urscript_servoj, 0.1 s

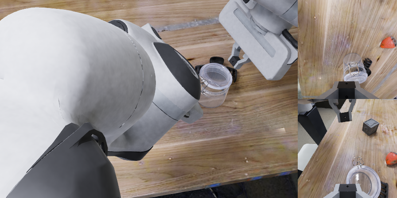R joints 25 17 -30 -125 42 117 -90, 502 -206 175, -18 49 -85, 96 26 -6, 0. L joints -14 13 -23 -135 -64 167 -34, 463 -74 182, 19 -50 -84, 97 25 8, 0. Camera 27 78 880, 51 -9 -86, -18 -98 0
servoj([0.4380, 0.2894, -0.5189, -2.1859, 0.7277, 2.0401, -1.5743]) # right
rq_move(255) # right
servoj([-0.2516, 0.2215, -0.4050, -2.3482, -1.1112, 2.9092, -0.5891]) # left
rq_move(255) # left

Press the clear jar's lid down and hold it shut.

servoj([0.3640, 0.4579, -0.4617, -2.0171, 0.7564, 1.9307, -1.7919]) # right
servoj([-0.2908, 0.4023, -0.4421, -2.1964, -1.2555, 3.0579, -0.6660]) # left
